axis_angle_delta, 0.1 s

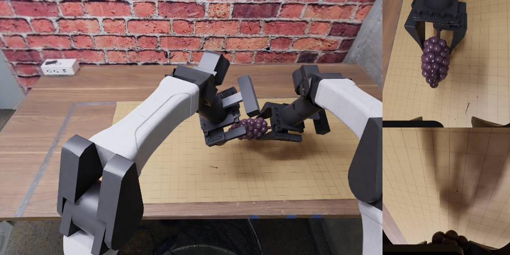R 523 -168 93, 31 30 -90, -95 1 -32, 61. L 462 -30 151, 31 -51 -80, -95 -10 -30, 74. Camera 7 45 641, 69 -1 -72, -2 -100 -1

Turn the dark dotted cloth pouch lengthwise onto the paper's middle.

right position: 2.8 -1.0 -3.1; rotation: 0.47 0.73 0.50 2.0; gripper: 2.1
left position: -1.9 2.3 1.8; rotation: 0.51 0.53 -0.68 1.4
